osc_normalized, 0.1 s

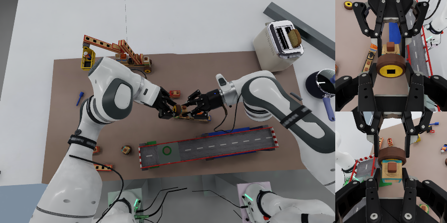R 476 56 284, -22 89 -40, 94 8 -33, 41. L 480 96 300, -21 -67 -71, -94 -6 34, 51. Camera 324 140 934, 23 -2 -97, -5 -100 1

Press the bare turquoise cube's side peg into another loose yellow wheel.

[0.000, 0.000, 0.000, 0.000, 0.000, 0.000, 0.97, -0.002, 0.002, 0.001, 0.000, 0.000, 0.000, 0.74]
